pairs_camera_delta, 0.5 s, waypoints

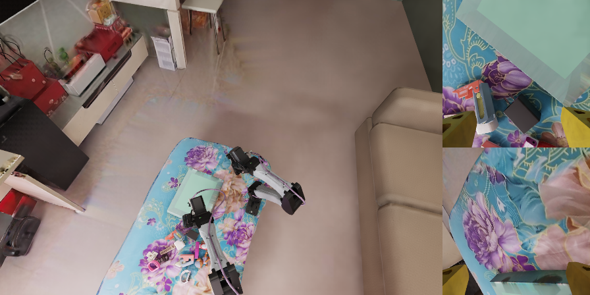R 66 88 1296, -31 -1 95, 45 88 16, 73. L -140 361 1112, -36 29 89, 91 -10 40, 67. Camera 1269, 0 -54 -84

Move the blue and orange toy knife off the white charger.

R: position x=+4 y=-4 z=-2 rotation rx=-1.2 ry=+1.0 rz=+1.2 grip=+1 | L: position x=-55 y=+46 z=-30 rotation rx=-5.9 ry=+1.3 rz=-37.4 grip=-8
